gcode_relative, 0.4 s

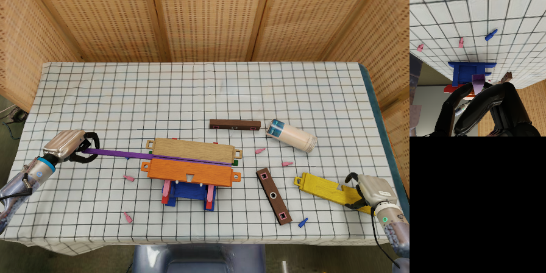R 328 -492 51, 3 51 -86, 96 -25 -12, 73, tips -27 88 124, -39 147 137, -40 85 90, -52 87 72, -66 87 59. L 435 310 143, -5 -74 -67, 100 -7 0, 15, tips 14 98 105, 39 114 134, 33 85 81, 45 87 64, 61 89 53. Camera 204 -32 850, 37 1 -93, 1 -100 -1

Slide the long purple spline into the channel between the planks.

T1 G91 G1 X0.0 Y0.0 Z0.0 A0.0 B0.0 C0.0 S77.5
T2 G91 G1 X-0.9 Y-8.5 Z0.1 A0.0 B0.0 C0.0 S0.0
